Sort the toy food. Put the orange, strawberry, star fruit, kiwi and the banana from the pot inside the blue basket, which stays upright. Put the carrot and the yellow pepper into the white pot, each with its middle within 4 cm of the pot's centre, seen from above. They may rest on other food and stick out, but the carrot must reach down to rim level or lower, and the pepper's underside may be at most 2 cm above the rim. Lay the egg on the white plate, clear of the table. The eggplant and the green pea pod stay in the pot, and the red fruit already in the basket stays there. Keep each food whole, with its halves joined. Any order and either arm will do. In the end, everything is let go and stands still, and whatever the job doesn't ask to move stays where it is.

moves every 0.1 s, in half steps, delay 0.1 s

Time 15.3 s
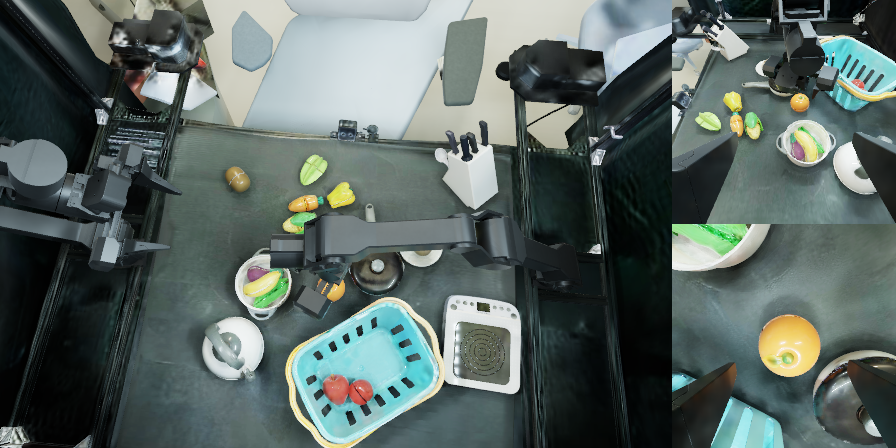C573 R499715290497599490550510586080 L438658304581558493491500400086

hold
R498516500
R496530498
R496552496500502500500
R496564494
R498552494502500500500
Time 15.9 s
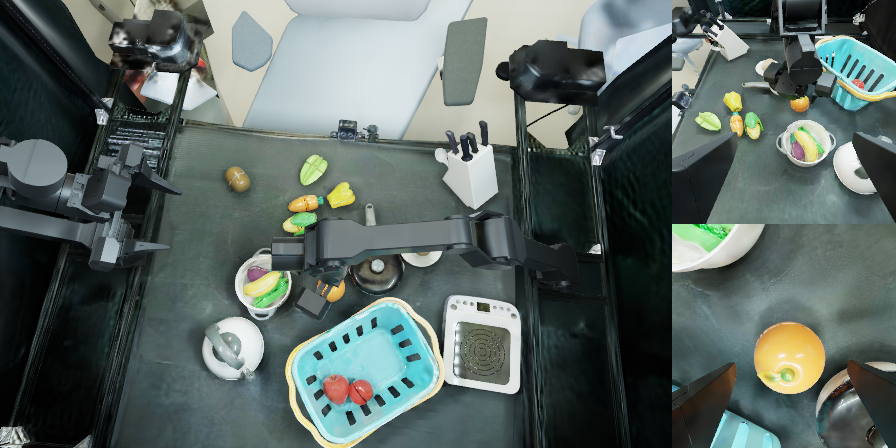C573 R498722290497599490550510586080 L438658304581558493491500400086

R498534496
R498516500500498500467
R500508498500500500467
R500504500500500500482
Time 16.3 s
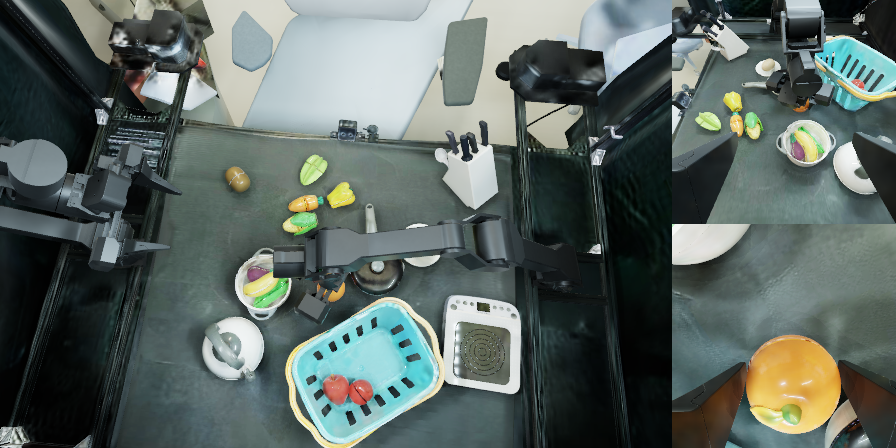C573 R498728289497600491550510586059 L438658304581558493491500400086

R502502500500500500495
R502500498500500500495
R500502500500500500495
R500502500500500500505
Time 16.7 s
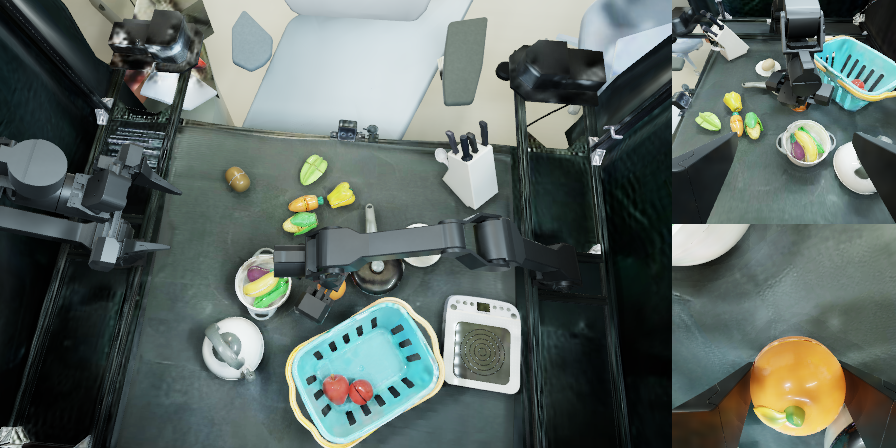C573 R498728289496600491550510586053 L438658304581558493491500400086

hold
R502482502
R502462502502504500500
R500418500511532507500
R502386500521560515500
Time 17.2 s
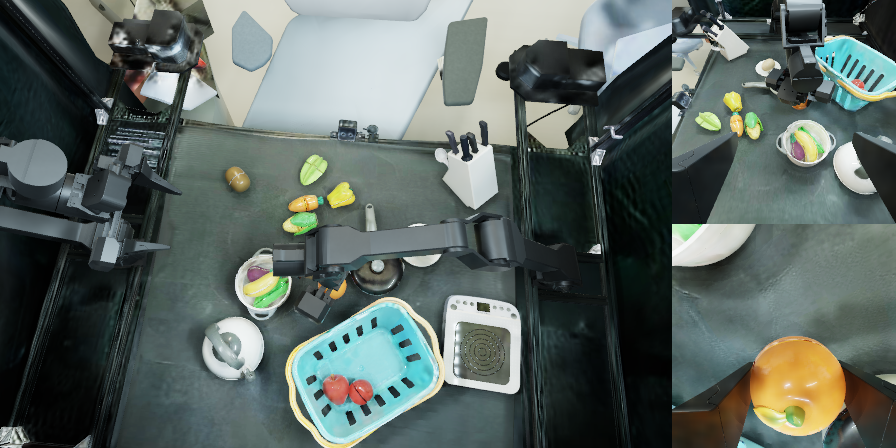C573 R498723289496600493553508585053 L438658304581558493491500400086

R505374488524582526500
R508376477524588532500
R518394445517578539500
R522404416511568545500
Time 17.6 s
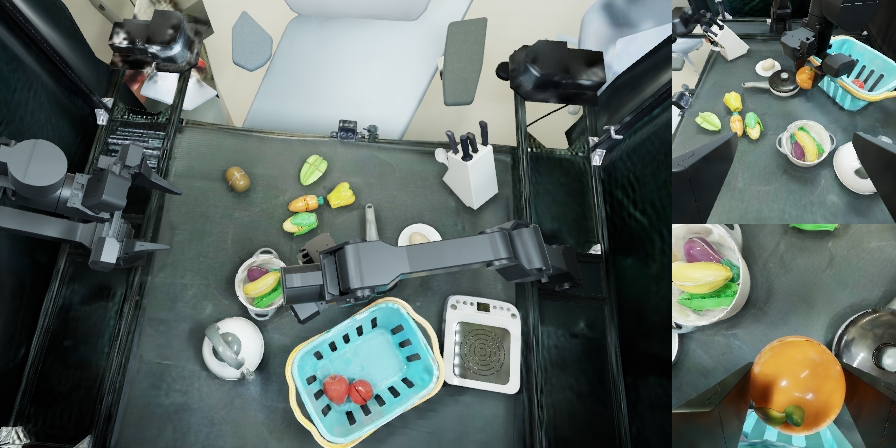C573 R500700286481597517588509547053 L438658304581558493491500400086

R526436390502526532500
R525460376499492518500
R524488384498476506500
R521504396500478502500
